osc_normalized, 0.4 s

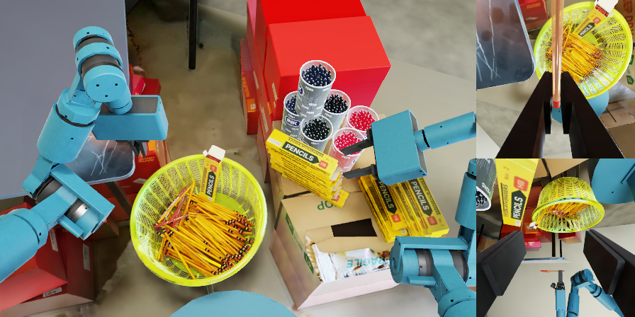R 487 -248 747, 1 74 -67, -100 2 0, 54. L 472 216 798, -2 -1 -100, 3 -100 1, 7. Camera 61 -13 1507, 49 2 -87, 4 -100 0

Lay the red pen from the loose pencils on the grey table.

[0.000, 0.000, 0.000, 0.000, 0.000, 0.000, -0.53, 0.174, 0.559, -0.099, 0.021, 0.020, 0.196, 1.00]
